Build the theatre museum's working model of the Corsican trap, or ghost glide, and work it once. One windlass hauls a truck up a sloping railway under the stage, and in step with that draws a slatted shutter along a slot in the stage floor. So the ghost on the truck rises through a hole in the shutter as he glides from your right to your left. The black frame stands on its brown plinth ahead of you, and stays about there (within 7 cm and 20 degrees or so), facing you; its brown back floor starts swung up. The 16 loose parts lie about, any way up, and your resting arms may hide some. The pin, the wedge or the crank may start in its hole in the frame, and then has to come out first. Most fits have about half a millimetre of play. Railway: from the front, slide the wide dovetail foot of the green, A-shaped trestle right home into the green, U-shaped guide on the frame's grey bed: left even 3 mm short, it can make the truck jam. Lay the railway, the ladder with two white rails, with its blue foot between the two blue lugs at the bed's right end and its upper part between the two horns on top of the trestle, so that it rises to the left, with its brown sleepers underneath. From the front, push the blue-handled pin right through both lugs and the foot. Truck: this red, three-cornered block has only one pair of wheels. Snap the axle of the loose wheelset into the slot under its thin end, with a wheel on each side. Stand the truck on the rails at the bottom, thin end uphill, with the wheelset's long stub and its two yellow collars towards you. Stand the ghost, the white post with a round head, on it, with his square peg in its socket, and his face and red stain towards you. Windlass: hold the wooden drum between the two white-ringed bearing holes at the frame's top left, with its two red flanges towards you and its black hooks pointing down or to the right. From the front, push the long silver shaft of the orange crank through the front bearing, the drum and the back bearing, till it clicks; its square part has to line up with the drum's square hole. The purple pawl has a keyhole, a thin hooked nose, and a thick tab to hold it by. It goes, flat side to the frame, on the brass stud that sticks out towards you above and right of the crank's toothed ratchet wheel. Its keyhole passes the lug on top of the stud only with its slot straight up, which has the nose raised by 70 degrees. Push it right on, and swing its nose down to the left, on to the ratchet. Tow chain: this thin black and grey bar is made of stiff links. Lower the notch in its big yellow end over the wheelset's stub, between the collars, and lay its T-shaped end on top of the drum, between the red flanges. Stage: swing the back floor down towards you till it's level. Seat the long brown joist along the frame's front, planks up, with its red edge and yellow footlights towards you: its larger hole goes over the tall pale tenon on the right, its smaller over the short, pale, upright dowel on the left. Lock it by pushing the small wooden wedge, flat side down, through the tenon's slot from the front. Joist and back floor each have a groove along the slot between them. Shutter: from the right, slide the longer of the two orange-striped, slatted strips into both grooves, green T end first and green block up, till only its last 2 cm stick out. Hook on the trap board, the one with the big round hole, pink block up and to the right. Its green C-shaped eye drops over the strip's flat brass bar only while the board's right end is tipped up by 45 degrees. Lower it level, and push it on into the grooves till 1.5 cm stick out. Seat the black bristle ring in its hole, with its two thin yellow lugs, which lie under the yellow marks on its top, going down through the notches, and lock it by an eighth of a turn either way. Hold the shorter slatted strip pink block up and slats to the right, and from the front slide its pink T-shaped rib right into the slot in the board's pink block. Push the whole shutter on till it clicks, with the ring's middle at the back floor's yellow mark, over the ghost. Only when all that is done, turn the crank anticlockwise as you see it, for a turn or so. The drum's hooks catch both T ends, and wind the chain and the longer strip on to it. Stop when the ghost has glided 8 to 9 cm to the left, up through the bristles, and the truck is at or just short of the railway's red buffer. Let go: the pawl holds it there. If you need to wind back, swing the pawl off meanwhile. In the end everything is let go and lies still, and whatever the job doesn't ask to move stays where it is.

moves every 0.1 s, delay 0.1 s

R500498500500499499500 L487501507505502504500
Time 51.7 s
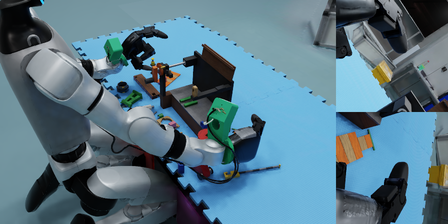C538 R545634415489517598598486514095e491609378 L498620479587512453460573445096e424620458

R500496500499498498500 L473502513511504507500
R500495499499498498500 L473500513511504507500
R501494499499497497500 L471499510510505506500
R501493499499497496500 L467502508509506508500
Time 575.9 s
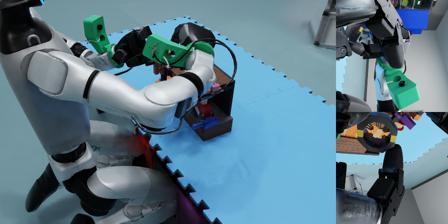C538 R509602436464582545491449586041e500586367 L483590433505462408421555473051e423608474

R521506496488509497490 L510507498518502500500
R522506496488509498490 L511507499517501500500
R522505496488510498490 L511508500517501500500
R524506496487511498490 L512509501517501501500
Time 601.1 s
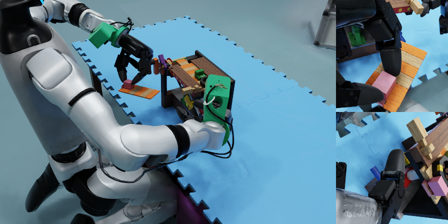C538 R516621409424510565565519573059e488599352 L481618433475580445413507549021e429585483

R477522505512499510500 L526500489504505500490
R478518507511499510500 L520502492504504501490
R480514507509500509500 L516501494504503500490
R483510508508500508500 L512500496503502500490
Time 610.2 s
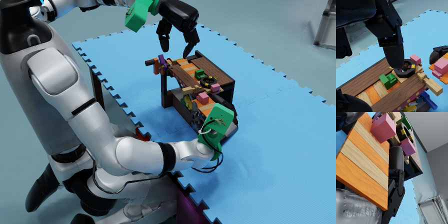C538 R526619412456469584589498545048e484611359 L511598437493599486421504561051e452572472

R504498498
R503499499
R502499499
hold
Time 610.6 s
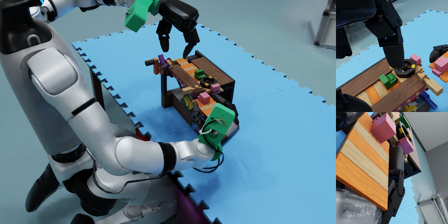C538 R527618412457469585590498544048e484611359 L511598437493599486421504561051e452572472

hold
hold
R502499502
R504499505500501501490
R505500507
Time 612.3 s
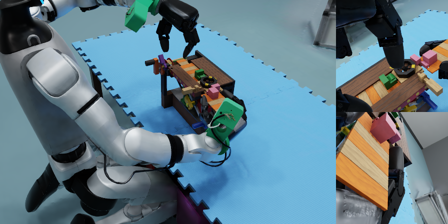C538 R533617416460467585591498542048e487610365 L511598437493599486421504561051e452572472

R497503503
R498502502
R499501501
hold
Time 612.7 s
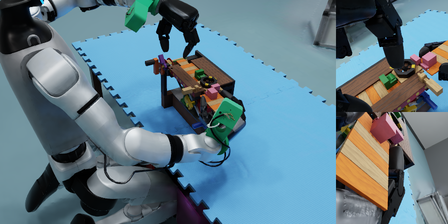C538 R532618416459468585590499543048e487610365 L511598437493599486421504561051e452572472

hold
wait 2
R501500501
R503500502499499500490
R504500503
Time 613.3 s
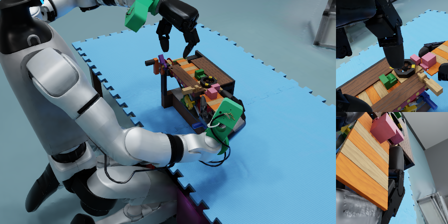C538 R532618417458468585590498544048e488610366 L511598437493599486421504561051e452572472

R505501502
R505502502
R506501502
R505501502
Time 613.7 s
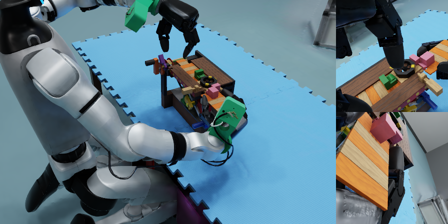C538 R533618417455469584589498546048e489609368 L511598437493599486421504561051e452572472

R504501502
R503500502
R503500502
R503500502
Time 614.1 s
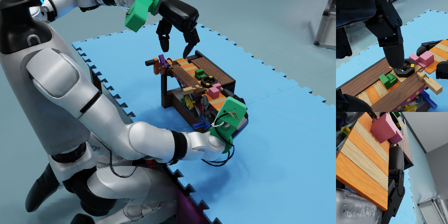C538 R533618417456469584589498546048e489609368 L511598437493599486421504561051e452572472

R503500502
R503500502
R503500502
R503500502
R503500502
R503500502
R503500502
R503500502
R500500500
R498501498
R498500498500500501490
R498500498
hold
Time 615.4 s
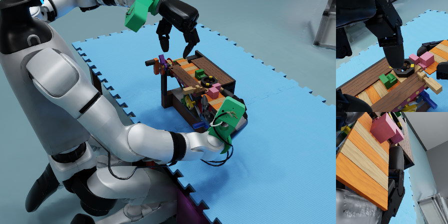C538 R533618417456469584589499546048e489610367 L511598437493599486421504561051e452572472

hold
hold
hold
hold
R501499500
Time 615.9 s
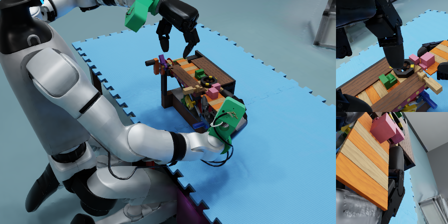C538 R533618417456469584589499546048e489609367 L511598437493599486421504561051e452572472

R502499502
R503499503
R505499503
R503500503
R501501502
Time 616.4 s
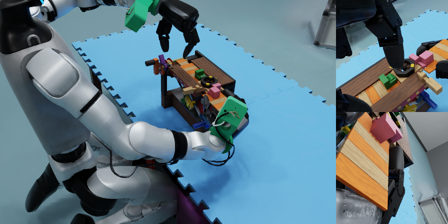C538 R534618417457468585589500545048e489609368 L511598437493599486421504561051e452572472

hold
R499499502
R499499502
R499499502
R499500502
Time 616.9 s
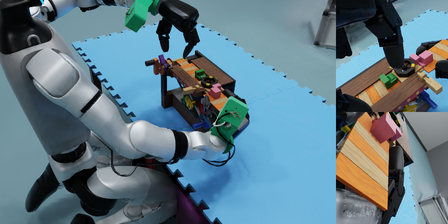C538 R534618417457468585589500545048e490609369 L511598437493599486421504561051e452572472

hold
R501500501
R503500501
R503500501
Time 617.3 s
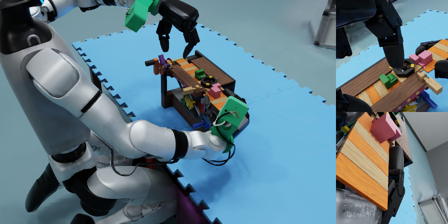C538 R535617418457468584589499545048e490609369 L511598437493599486421504561051e452572472

hold
hold
hold
hold
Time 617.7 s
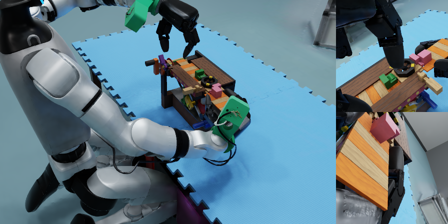C538 R535618418457468585589499545048e490609370 L511598437493599486421504561051e452572472

R501501501
R503501502
R504501502
R505501501
R504501501
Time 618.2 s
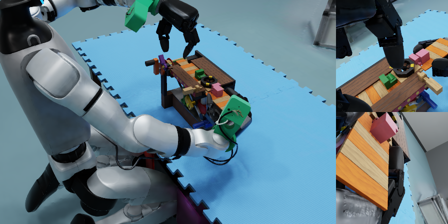C538 R536617419457468584589499545048e492608373 L511598437493599486421504561051e452572472

R504502501
R503501501
R502501500
hold
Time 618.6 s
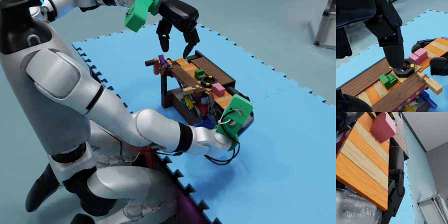C538 R537618419456468584589499546048e493607376 L511598437493599486421504561051e452572472

hold
hold
R499500501
R499500503
R498500505
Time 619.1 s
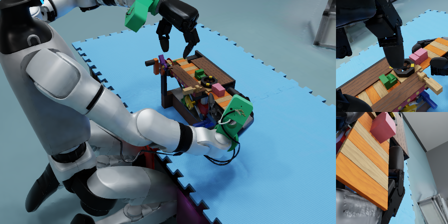C538 R537618419457469584589499545048e492607375 L511598437493599486421504561051e452572472

R497501505
R496501506
R496500507
R497500506
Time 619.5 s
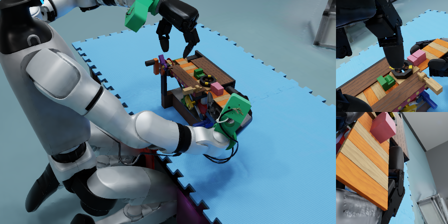C538 R536618421457469585589498545048e492608375 L511598437493599486421504561051e452572472

R497500506
R498500504
R499501503
R499501502
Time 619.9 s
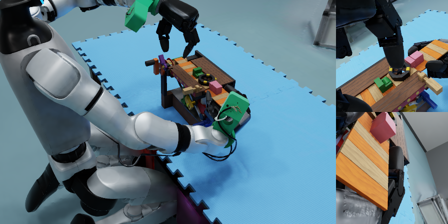C538 R536618422456469584589499545048e491608374 L511598437493599486421504561051e452572472

hold
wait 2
R499500502
R498500503
R499500502
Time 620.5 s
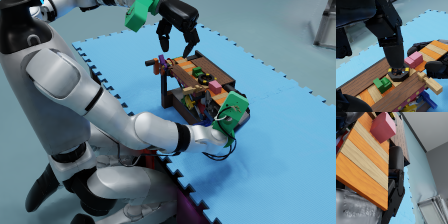C538 R535618422456469584589499545048e491608374 L511598437493599486421504561051e452572472

hold
hold
hold
R500501500500500500514
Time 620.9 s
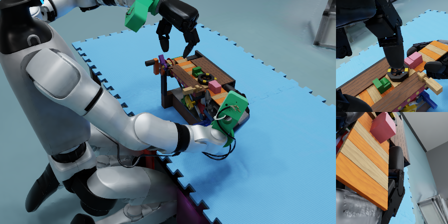C538 R535618422457469584589499545048e491608374 L511598437493599486421504561051e452572472

R500501500500500500514
R500501500500500500512
R500500500500500499506
R500500500500500499505
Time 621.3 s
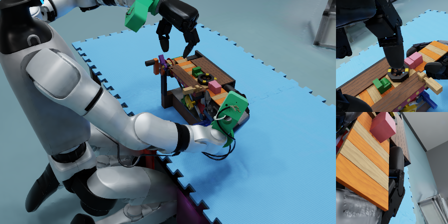C538 R535618423457469585589499545051e491608374 L511598437493599486421504561051e452572472

R499499500500500499505
R499500500500500500505
R500499500
hold
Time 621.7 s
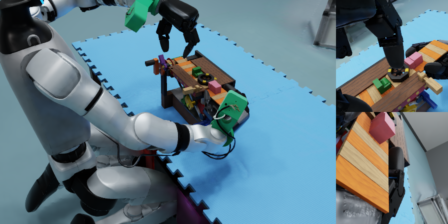C538 R535618423457469585589498545051e491608374 L511598437493599486421504561051e452572472

hold
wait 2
R500503499498500500500
R499506499497501499500
R499509499495502499500
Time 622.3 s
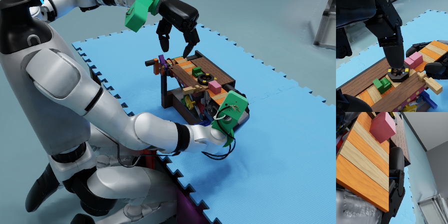C538 R535618423457470585589499545052e491608374 L511598437493599486421504561051e452572472

R499510499495502498500
R499509499495502498500
R499509499495502498500
R498509499494502498500
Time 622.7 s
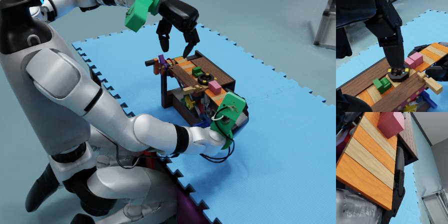C538 R535621422459475587590501543052e491609374 L511598437493599486421504561051e452572472

R498508499494502497500
R499508498494502497500
R499509499494502497500
R498512498492502496460
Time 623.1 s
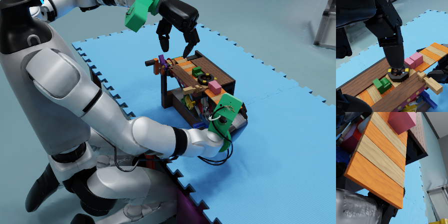C538 R535624422460483590591502541052e490610372 L511598437493599486421504561051e452572472

R497515497490503494460
R497519495487504491460
R496521495484505489472
R495522494483505487484
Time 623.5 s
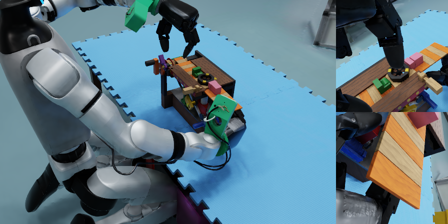C538 R534631421464500593593501536006e489610369 L511598437493599486421504561051e452572472

R494520494482504485500
R494518494483504484500
R494516494484504483500
R494514494485505482500
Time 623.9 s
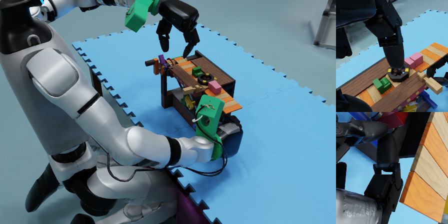C538 R532638419471526592594492532000e487611365 L511598437493599486421504561051e452572472

R494513494486505481500
R494510494487504480500
R493508494488503480500
R493505494489503480500
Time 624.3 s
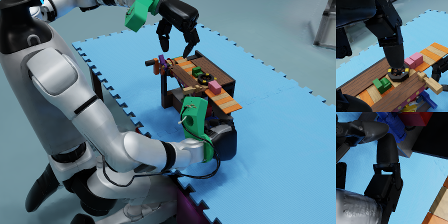C538 R530642417484547587592477530000e485610361 L511598437493599486421504561051e452572472

R492504495490504479500
R492502496491503479500
R491501496492503480500
R491498496493503480500
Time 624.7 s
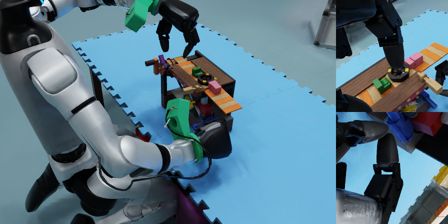C538 R528643415499559581585458531000e484610357 L511598437493599486421504561051e452572472

R491497496494503479500
R490494496495502478500
R489492497495502477500
R487489497496501476500
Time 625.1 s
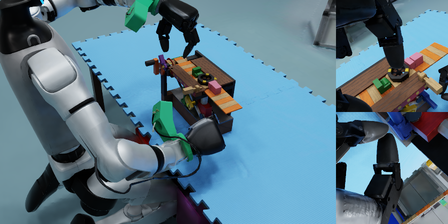C538 R525642415514562577575443532000e482610355 L511598437493599486421504561051e452572472

R487487498497501476500
R487485499498501476500
R487484500499501476500
R487483500499500476500
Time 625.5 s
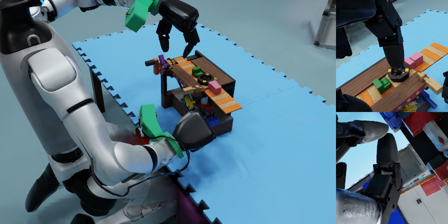C538 R521638415532559574557425534000e481609353 L511598437493599486421504561051e452572472

R487483500499500477500
R488484500500500480500
R489485501501500483500e489506496
R490487500501500485500e488508497
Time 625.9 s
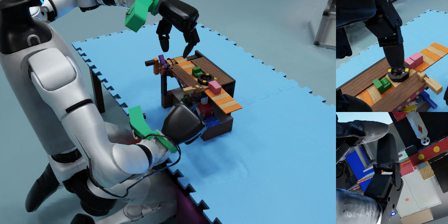C538 R517632416546549574534413536000e479610352 L511598437493599486421504561051e452572472

R493485500501500485500
R495485501501500486500
R494487502502500487500
R495488501502501489500
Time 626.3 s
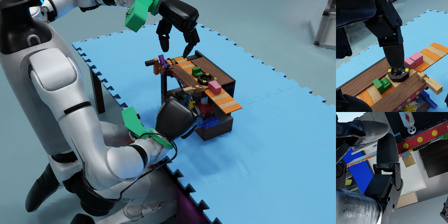C538 R515628416553540575519408535000e477611351 L511598437493599486421504561051e452572472

R495489502502501489500e490508501
R495489502502500490500e489509501
R496489502501500490500
R498489501501500491500
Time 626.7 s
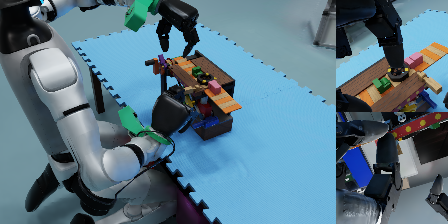C538 R514624418557532576508406534000e475613352 L511598437493599486421504561051e452572472

R497490502501501492500
R497490502502501492500
R498490502502501492500
R498493501502500495500e493506502
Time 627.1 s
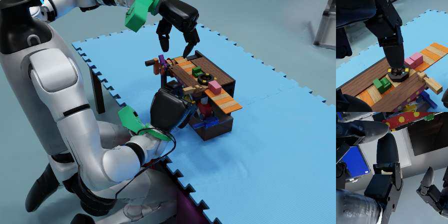C538 R513621419559526576499406533000e475613352 L511598437493599486421504561051e452572472

R499496499501500497500e492506501
R499498498
R500500498
R499502498
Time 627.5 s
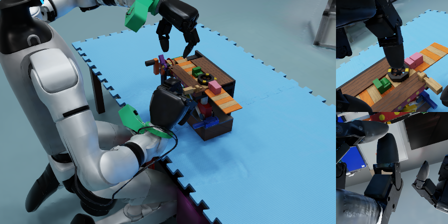C538 R513619419560524577496405532000e474614353 L511598437493599486421504561051e452572472

R500502498
R500501498
hold
hold
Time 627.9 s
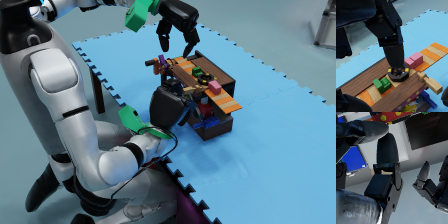C538 R513620419560524576497406533000e473615353 L511598437493599486421504561051e452572472

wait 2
R501500501
R502500502
R504500503
R505500504
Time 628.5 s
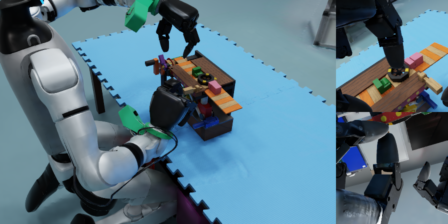C538 R513620419560524576497405532000e473615353 L511598437493599486421504561051e452572472

R505500504e498505506
R505500503e497505506
R504500502
R504500501
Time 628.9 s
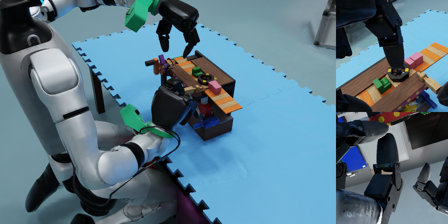C538 R514620420559523577497405532000e473616355 L511598437493599486421504561051e452572472

R503500501
R503500501
R503500501
R502500501
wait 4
R494500495498499502540 L494504499505505500477
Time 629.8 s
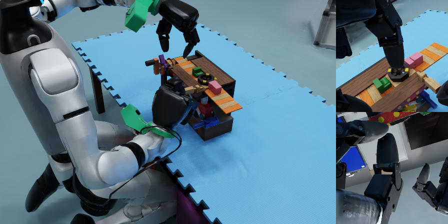C538 R514620420559523577496405532000e472616354 L511598437493599486421504561051e451572472

R486501490496497503540 L489510498511511500477
R485501488493495505540 L484514498516515500483
R488500491493493505539 L483515498517516501493
R492501493491492506531 L483515501517516500500
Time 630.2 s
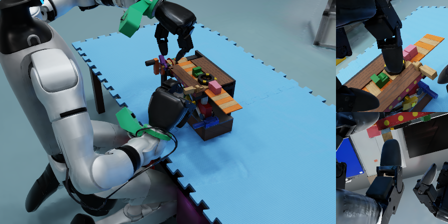C538 R511621417555534576499409541033e471613350 L506601436493600501430495572034e451571472

R493503493491492506522 L484516502517516500500
R494504492490493505514 L485515504518515500500
R495505492490494505510 L485515504518515500500
R497506492489495505507 L486515505519514500500
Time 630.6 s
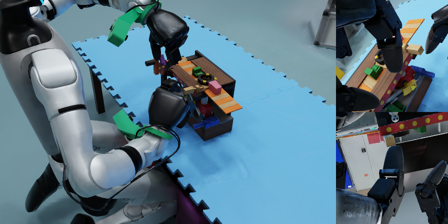C538 R510623414547547575500415553049e473608345 L501606437496598521445480581034e450570473

R498506492488495505506 L486515506519514500500
R498507491488495505505 L487514508519514500500
R498507491488495504505 L487513509519514500500
R498506491489496504500 L488513510520513500500
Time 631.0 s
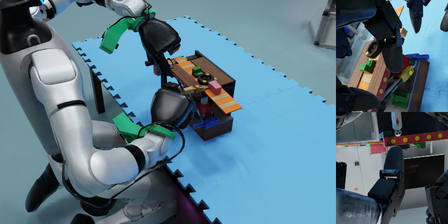C538 R509625411541559570501423564050e474604342 L497610438502592540457465583034e450568473

R498505491490497503500 L489512511520512499500
R498504492492498503500 L490511512520512498500
R498504493493498502500 L490510512520512498500
R499502495496499502500 L491509513520512498500
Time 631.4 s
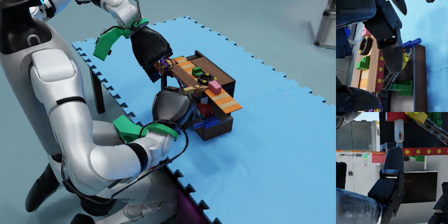C538 R509627408536569562500433574051e475600341 L493613442513579560469445578034e449567473

R499500497 L492509513520511498500
R499499498 L494507514519510497500
R499499498 L495506513518509497500
R500499498 L495505512517508497500
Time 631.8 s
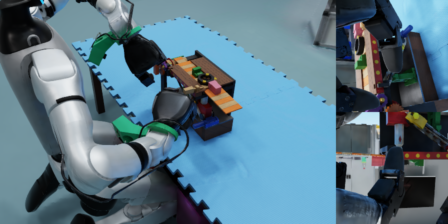C538 R509628408535571561500435576051e475599340 L491615446525564573476431568034e449566473

R500499498 L496505511516507497500
L496504510515507497500
L497503510514506497500
L497502509514506497500
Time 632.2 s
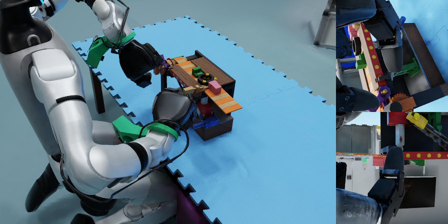C538 R509627408535571561501434575051e475599340 L490616449534549580478422558034e449565473

L498502509513505497500
L498502509513505497500
L498502509513505497500
L498502506509504498500
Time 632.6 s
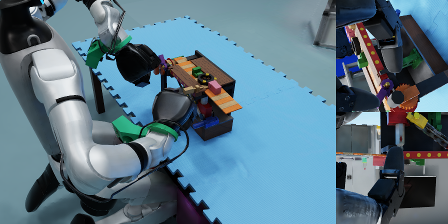C538 R509627408535571561501434575051e475598340 L490615451541538583477416549034e449565472

L498502503505502500500
L498502502
L499502503
L498503502
